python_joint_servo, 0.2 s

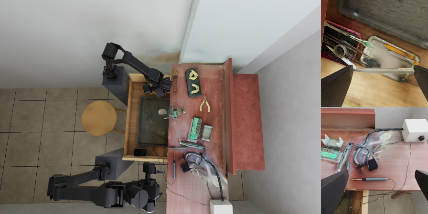R joints 0 70 73 -44 0 0, 351 -313 282, 76 -1 -65, 0 -100 1, 86. L joints -17 109 61 -38 -4 54, 323 226 -14, 10 5 -99, -94 -32 -11, 71. Camera 346 -103 1041, -1 18 -98, 100 2 0
right.servo_j([-0.007, 1.213, 1.278, -0.772, 0.002, -0.007])
right.gripper.move(0.086)
left.servo_j([-0.292, 1.897, 1.065, -0.655, -0.074, 0.945])
left.gripper.move(0.071)

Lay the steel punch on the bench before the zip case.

left.servo_j([-0.319, 1.888, 1.166, -0.743, -0.108, 0.744])
left.gripper.move(0.063)
